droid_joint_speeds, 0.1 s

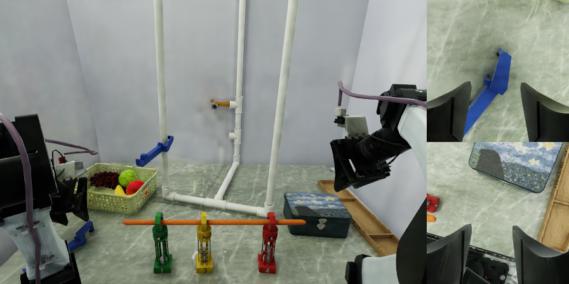R joints -21 49 65 -71 -24 -29, 182 -317 232, 64 19 -74, 29 -96 0, 45. L joints 37 69 41 -38 25 25, 224 404 80, 56 -11 -82, 8 -98 19, 56. Camera -321 -11 520, 94 3 -35, 3 -100 0

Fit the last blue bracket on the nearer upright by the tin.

[0.00, 0.00, 0.00, 0.00, 0.00, 0.00, 0.48, 0.06, 0.08, 0.10, -0.44, -0.35, 0.69, 0.37]
